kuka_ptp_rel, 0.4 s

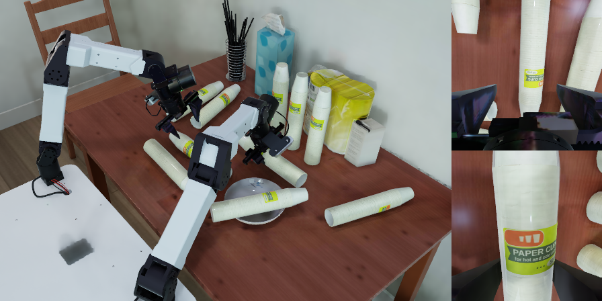R joints 22 152 145 -63 8 110, 544 -86 60, 36 2 -93, 93 3 36, 46. L joints -30 106 88 -52 -4 -122, 380 110 135, 32 -10 -94, -95 -10 -31, 79. Camera -237 -854 988, 48 60 -64, 78 -62 0

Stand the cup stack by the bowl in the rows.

R: PTP_REL {A1 -0.06, A2 0.40, A3 1.15, A4 -0.27, A5 -0.28, A6 -0.04}
R: GRIP(28.0)
L: GRIP(80.0)
